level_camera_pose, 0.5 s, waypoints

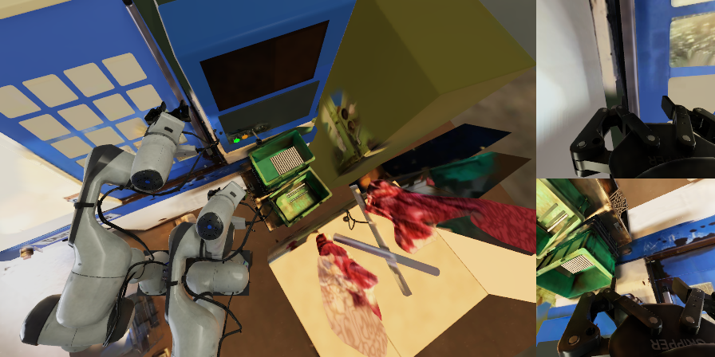R -162 808 189, -3 87 49, -100 -2 -1, 88. L -335 583 445, -10 36 93, -99 -1 -10, 61. Camera 1206, 0 96 28, 100 0 0
R459702297497587549400498499088 L416646361490536593401499490061

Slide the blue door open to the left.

L418644371492535593400500491061
